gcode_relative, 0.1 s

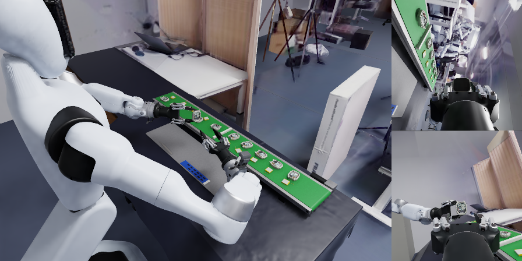R 516 -64 205, 23 95 20, 96 -19 -22, 66. L 543 46 219, 59 -81 2, 18 16 97, 48. Camera -115 -723 854, 53 62 -58, 76 -65 1

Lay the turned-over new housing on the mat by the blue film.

T1 G91 G1 X1.0 Y4.1 Z1.7 A1.1 B-0.9 C1.1 S66.5
T2 G91 G1 X-2.4 Y-4.9 Z3.7 A-2.2 B0.0 C0.3 S32.7
